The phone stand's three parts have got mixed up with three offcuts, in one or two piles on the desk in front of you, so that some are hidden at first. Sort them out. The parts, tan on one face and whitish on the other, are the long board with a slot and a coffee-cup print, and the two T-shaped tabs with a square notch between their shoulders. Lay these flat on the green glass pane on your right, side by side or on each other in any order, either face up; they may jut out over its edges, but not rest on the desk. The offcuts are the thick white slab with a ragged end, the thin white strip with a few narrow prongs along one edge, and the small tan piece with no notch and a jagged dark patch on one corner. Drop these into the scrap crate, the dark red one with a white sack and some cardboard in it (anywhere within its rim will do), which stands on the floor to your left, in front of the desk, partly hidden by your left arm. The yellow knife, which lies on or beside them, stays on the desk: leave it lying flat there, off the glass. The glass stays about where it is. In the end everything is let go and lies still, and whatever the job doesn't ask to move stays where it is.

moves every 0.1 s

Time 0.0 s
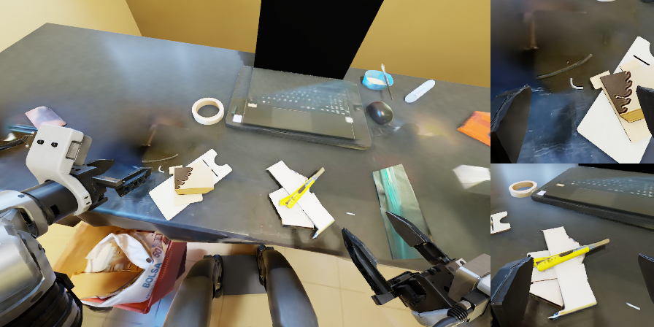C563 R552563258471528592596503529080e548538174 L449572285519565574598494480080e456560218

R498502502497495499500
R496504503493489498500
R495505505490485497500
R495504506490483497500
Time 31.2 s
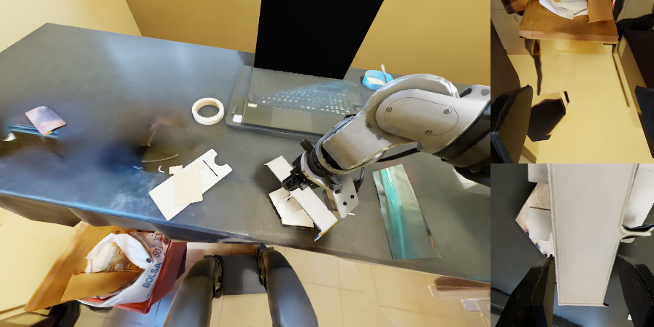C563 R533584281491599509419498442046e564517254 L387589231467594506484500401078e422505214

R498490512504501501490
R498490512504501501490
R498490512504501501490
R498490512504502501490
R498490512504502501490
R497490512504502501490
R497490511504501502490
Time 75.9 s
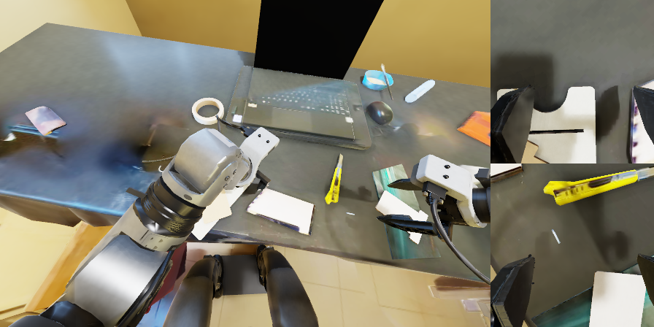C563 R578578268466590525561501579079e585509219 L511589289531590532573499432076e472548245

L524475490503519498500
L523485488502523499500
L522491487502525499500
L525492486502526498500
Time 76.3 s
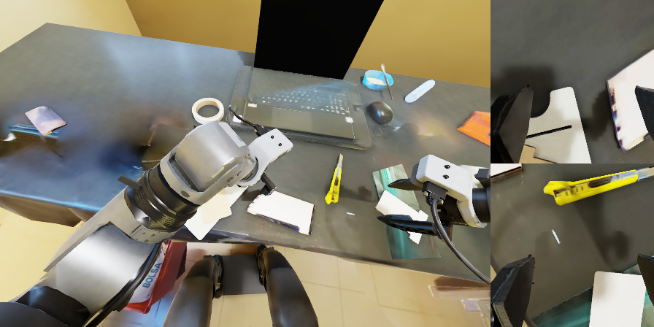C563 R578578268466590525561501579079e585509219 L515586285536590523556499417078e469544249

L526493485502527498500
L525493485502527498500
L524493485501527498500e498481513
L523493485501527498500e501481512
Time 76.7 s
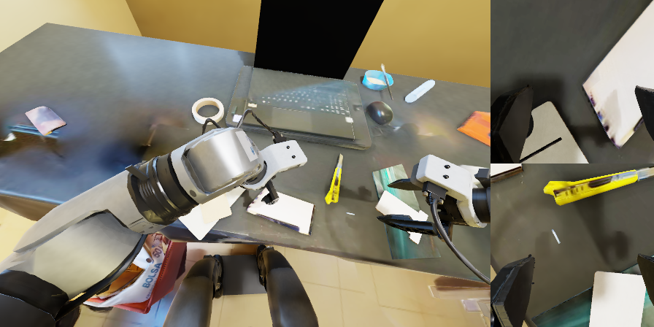C563 R578578268466590525561501579079e585509219 L520586281541591512531499405078e468539252

L524494483501527498500
L523495483501526498500
L523494485502526499500
L522494486502526499500
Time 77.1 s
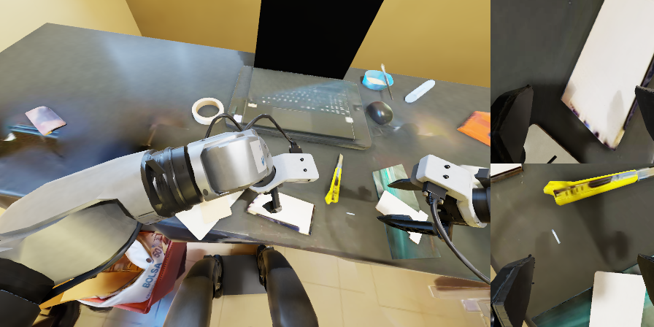C563 R578578268466590525561501579079e585509219 L523587276542591500507496400078e468535255

L518493490503519498500
L517493491502517498500
L517492491502516498500
L517492493503516498500
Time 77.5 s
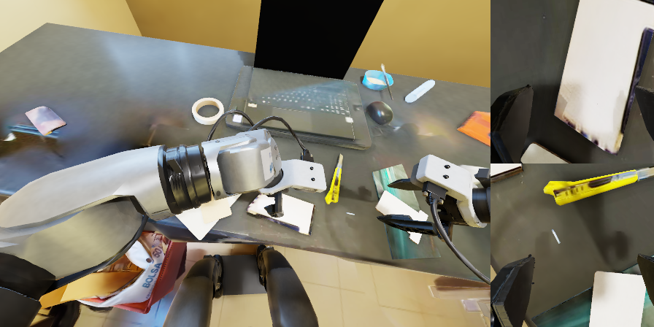C563 R578578268466590525561501579079e585509219 L526588273540591491487496401078e471533256

L516492493503514498500
L516492493503513498500
L515491493503514498500
L516492492502515498500
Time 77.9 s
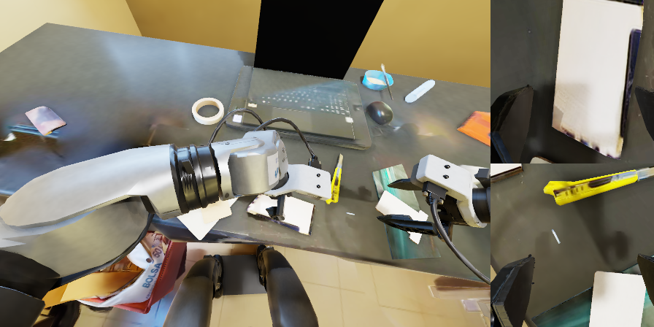C563 R578578268466590525561501579079e585509219 L528588271538591486475496403078e473532256

L515492493502513498500
L514492495502509497500
L511491498503505497500
L511491498503504497500
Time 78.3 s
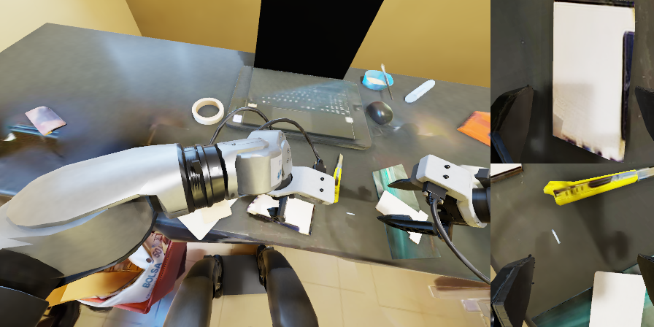C563 R578578268466590525561501579079e585509219 L529588270537591484469496405078e474532256

L510491498502504497500
L510491498502504498500
L510491498502504498500
L509491499502503498500
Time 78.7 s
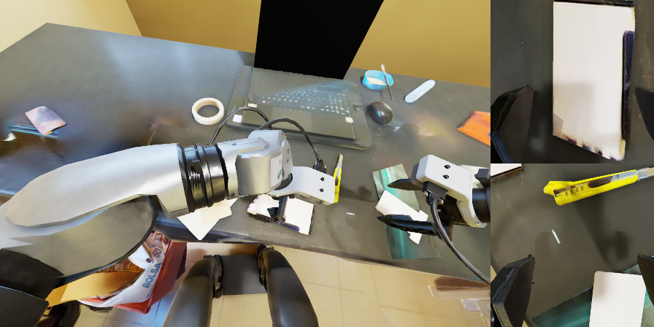C563 R578578268466590525561501579079e585509219 L529588270537591484469496405078e474532256

L511491498502503497500
L511491498502503497500
L510491498502503497500
L510491498502503497500
L511491497502504497500
L511491497502503497500
L511491497502503497500
L511494493506503496500
L511497488511503494500
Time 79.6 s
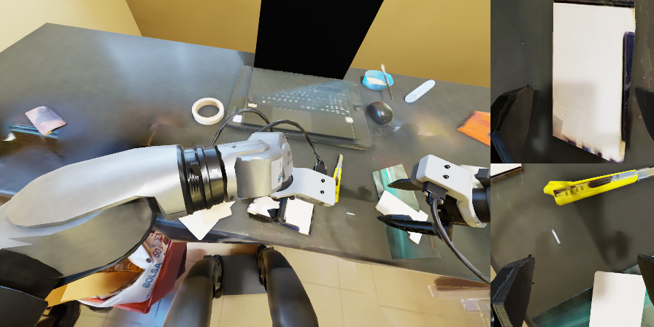C563 R578578268466590525561501579079e585509219 L529589269538592487469499405078e473532256

L510500485512504493500
L510500487511504494500
L511501492507504495500
L511503496504503496500
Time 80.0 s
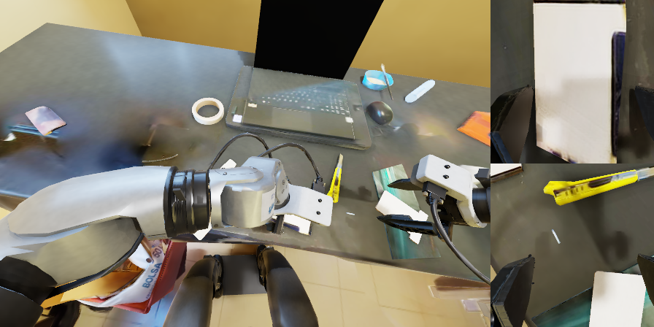C563 R578578268466590525561501579079e585509219 L529592266540591494468508406078e470536255

L512500502503503497500
L514496507502503497500
L513495505497503499500
L512494503492503501500
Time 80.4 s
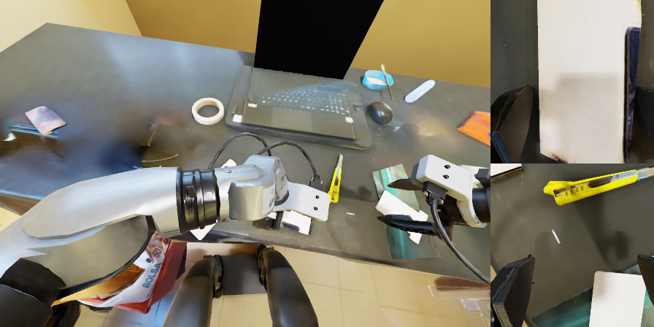C563 R578578268466590525561501579079e585509219 L529594268539592492468505405078e472536254

L511494500492503501500
L509494500494502500500
L511493497497503498482
L511492497499503497482
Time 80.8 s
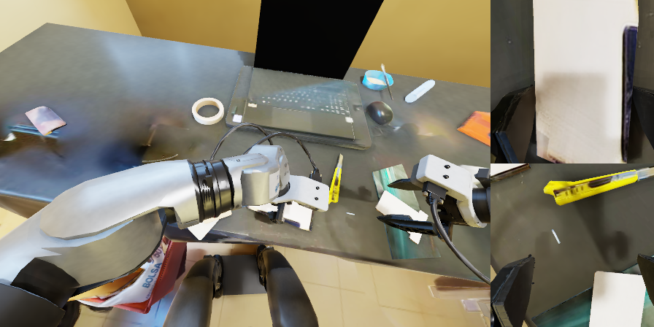C563 R578578268466590525561501579079e585509219 L530595269537592486468499405072e475535255

L510492495500503497489
L510493495500503497489
L511493495500503497489
L511486495501503497490
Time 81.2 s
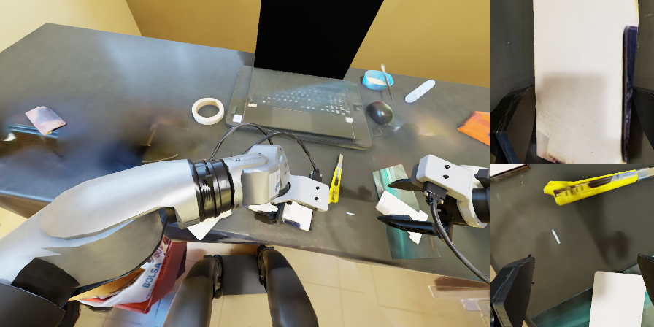C563 R578578268466590525561501579079e585509219 L530595269537592486468498405072e475535255

L510480495501503498490
L509473493501503497490
L507468495501503497490
L502466491500503496490
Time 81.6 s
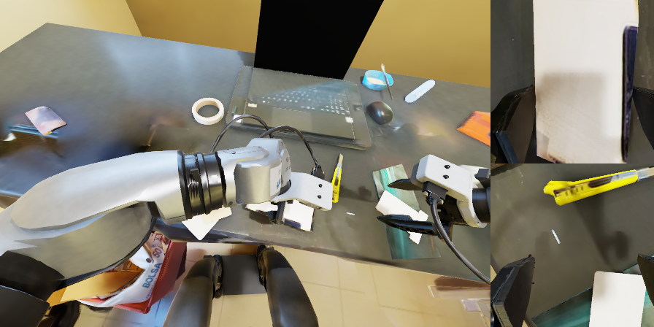C563 R578578268466590525561501579079e585509219 L528589269536592486469497405072e473532256

L499466490501503496490
L503474490501504496490
L510481492501505496490
L512487496501504496490
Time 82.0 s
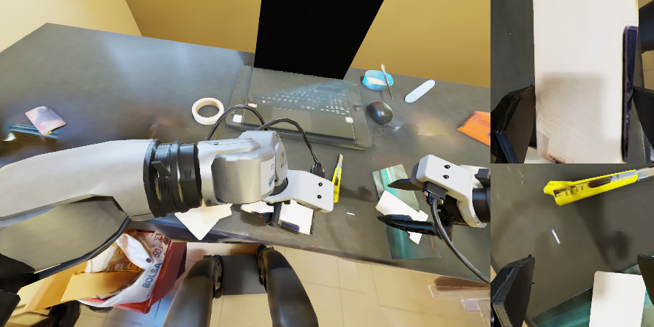C563 R578578268466590525561501579079e585509219 L525584267536592485469496405072e469530257

L512488497502503496490
L512489498502503496490
L511489498502503496490
L511489498502503496490
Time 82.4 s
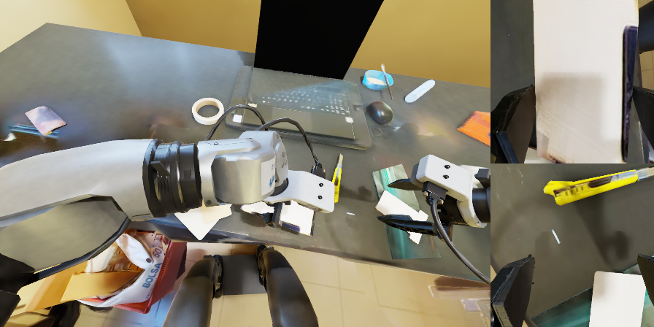C563 R578578268466590525561501579079e585509219 L525584267536592484468496405072e469530257

L511489498502503496490
L511489498502503496490
L511490498502503496490
L511490499502503496490
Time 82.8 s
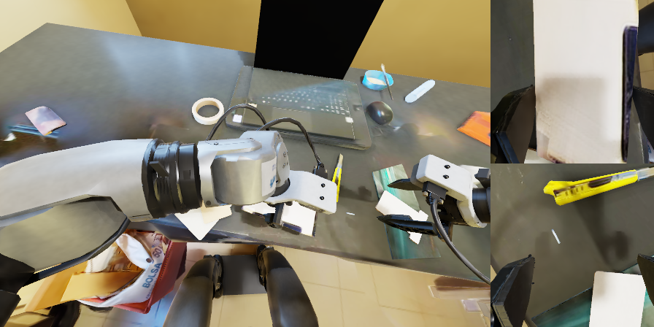C563 R578578268466590525561501579079e585509219 L526584266537592484468497405072e469530257

L509492499501503497490
L508492499501502498490
L507492500501502498490
L507493499501502498490
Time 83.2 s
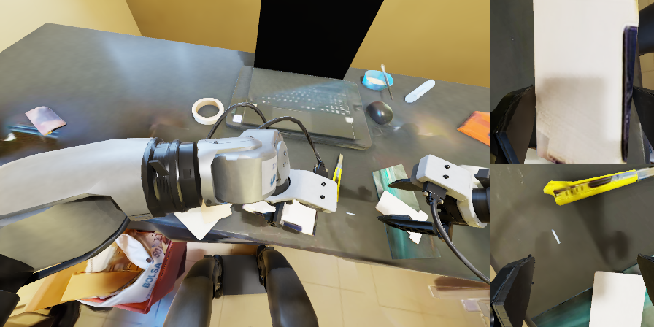C563 R578578268466590525561501579079e585509219 L526583267537592485468497405072e469530257

L508493499501502498490
L508493499502502498490
L508493499502502498490
L507493498501502497490
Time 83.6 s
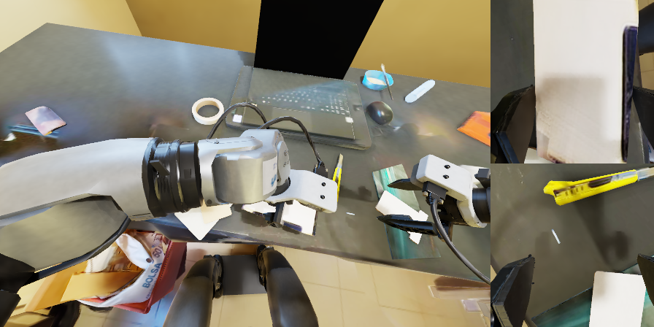C563 R578578268466590525561501579079e585509219 L526583267537592485468497405072e469530258

L508493498501503497490
L508493498501503497490
L507494499501502498490
L507494499501502498490
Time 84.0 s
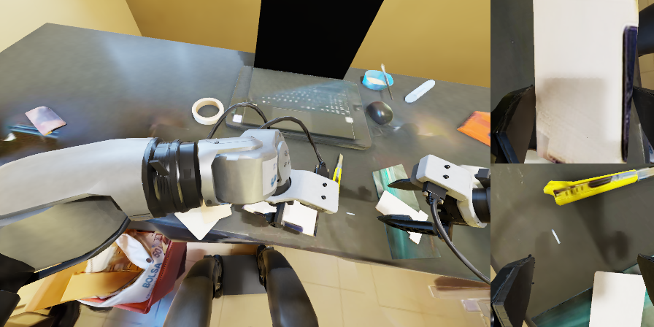C563 R578578268466590525561501579079e585509219 L526583267537591485467497406072e469530258

L507494499
L507494499501502498490
L507494499501502498490
R487500501500503501500 L494493498502502500490
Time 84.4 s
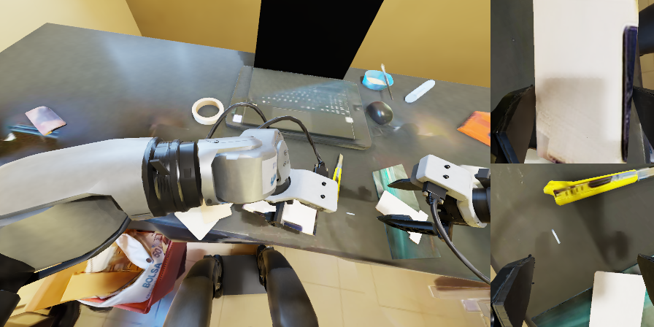C563 R578578268466590525561501579079e585509219 L526583267537592485468497405072e469530258

R474500502501505502500 L481493498503501501490
R460500501501507503500 L470493496503501503490
R457501501501507503500 L467494494503502503490
R455501500501507503500 L466495493502502504490
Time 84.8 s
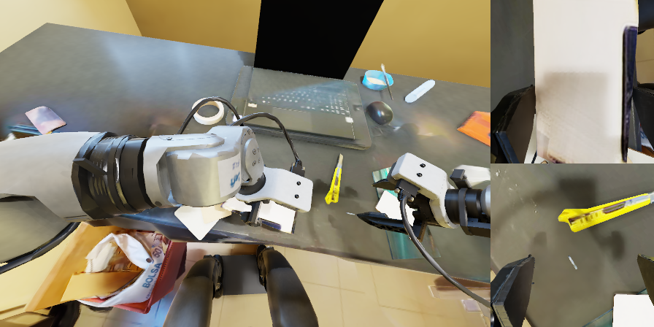C563 R567579270467590530567500574079e585508220 L513582267532594488470498405072e459528257

R455501501501507503500 L468495492502503503490
R454501500501507504500 L467496494502502504490
R455502499500507503500 L466496494502501504490
R456502498501507503500 L466496494502502504490
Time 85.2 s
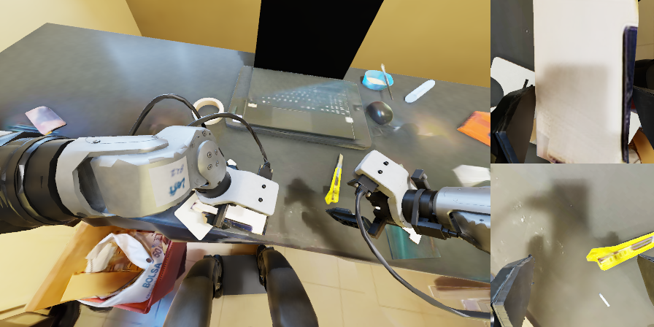C563 R552579271468588536574500567079e585513222 L499582266526596490472498404072e448525254

R455503497500506502500 L465496495502502504490
R456503496500506502500 L466497496502502504490e474495484
R457503496500506502500 L467497496503503503490e476495483
R457505494500506502500 L466496499504502504490
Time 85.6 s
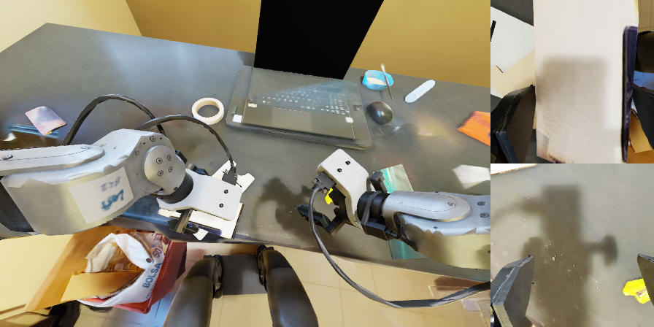C563 R538580272470586541580500560079e582524226 L484582265520598491474497404072e438522249

R456504495500505502500e480540515 L466494501504502504490
R456504496500505502500e476539515 L466497498502502504490
R457503497501505502500 L465497499503502504490
R459503499502506501500 L465497499503502504490
